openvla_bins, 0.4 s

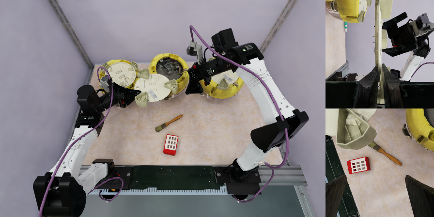R 117 -98 677, -75 21 63, 39 -62 68, 87. L -104 -68 668, 80 -51 32, -2 -56 -83, 4. Camera 852, -4 -50 -87

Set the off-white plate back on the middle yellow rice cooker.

130 125 122 150 106 113 249 133 128 129 127 129 132 0
